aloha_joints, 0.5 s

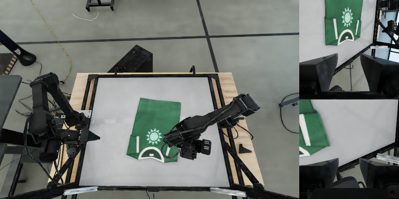R joints 23 104 93 -82 -22 -50, -180 -179 171, -33 -20 -92, -28 -91 30, 37. L joints -69 56 52 -64 -47 31, -134 276 230, 1 -79 -61, -4 -61 79, 38. Camera -248 7 915, 42 2 -91, 0 -100 -2
[-1.210, 0.979, 0.903, -1.112, -0.829, 0.549, 0.48, 0.396, 1.819, 1.623, -1.425, -0.378, -0.866, 0.46]

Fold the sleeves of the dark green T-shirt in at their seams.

[-1.210, 0.979, 0.903, -1.112, -0.828, 0.549, 0.48, 0.296, 2.009, 1.803, -1.311, -0.269, -1.002, 0.47]
